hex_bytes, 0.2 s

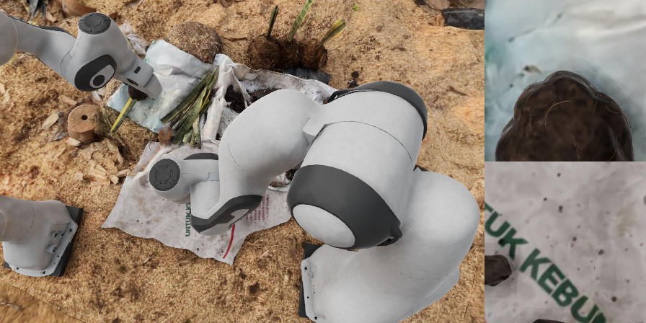R -154 861 135, 2 100 2, -69 0 73, 36. L -334 822 472, -1 100 0, 88 0 -48, 78. Camera 923, 0 96 26, 100 0 0

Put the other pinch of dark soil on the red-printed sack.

7FD7FA7F88067FF8088F58007FC806800800800000
